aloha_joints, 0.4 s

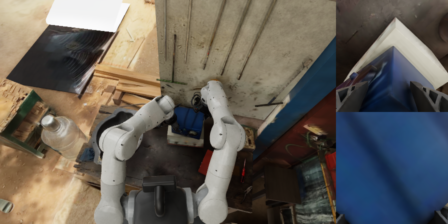R joints -135 75 96 -66 67 -33 62, 521 -247 262, 2 12 -99, 85 52 8, 60. L joints 130 100 -120 -78 46 -44 29, 459 -77 267, 12 -21 -97, 85 52 0, 47. Camera -99 -34 1329, 52 -1 -86, -4 -100 -1
[2.266, 1.743, -2.095, -1.353, 0.805, -0.764, 0.508, 0.60, -2.355, 1.315, 1.680, -1.148, 1.170, -0.572, 1.088, 0.75]

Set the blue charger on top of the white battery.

[2.281, 1.748, -2.091, -1.344, 0.795, -0.745, 0.505, 0.46, -2.374, 1.315, 1.682, -1.142, 1.169, -0.583, 1.069, 0.61]
